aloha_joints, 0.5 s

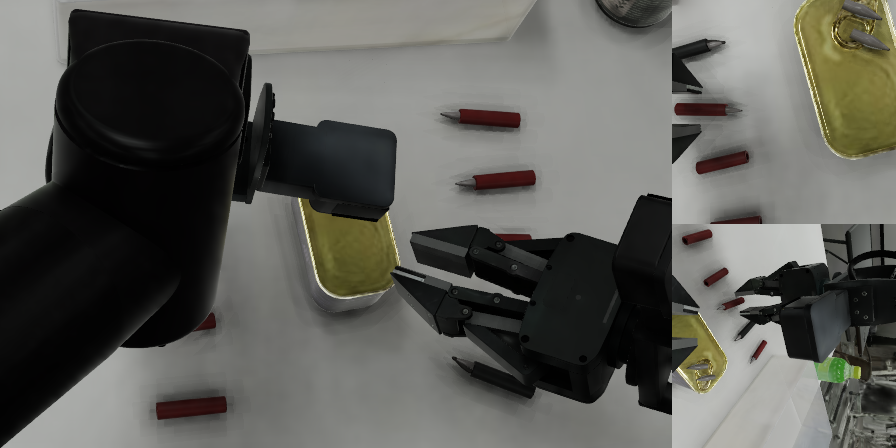R joints -15 -30 45 -79 -19 -2 22, 416 -34 99, 47 78 -43, 86 -52 0, 18. L joints -50 21 -76 -65 -22 35 -62, 461 126 35, 0 0 -100, -99 14 0, 24. Camera 179 175 856, 33 -19 -93, -8 -98 17
[-0.880, 0.365, -1.331, -1.129, -0.386, 0.616, -1.079, 0.23, -0.254, -0.519, 0.790, -1.378, -0.328, -0.042, 0.392, 0.17]

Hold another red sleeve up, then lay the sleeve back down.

[-0.869, 0.321, -1.334, -1.022, -0.375, 0.560, -1.033, 0.23, -0.254, -0.519, 0.790, -1.377, -0.329, -0.043, 0.392, 0.17]
